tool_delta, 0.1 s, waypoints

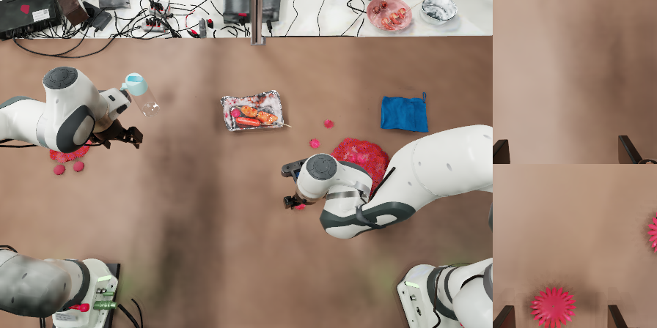R 165 1049 263, 2 100 0, 96 -1 27, 76. L -404 888 410, 0 100 0, 100 0 -1, 87. Camera 1070, -2 93 36, 100 2 0

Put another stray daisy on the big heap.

R501492507502500502501 L500500500500500499501
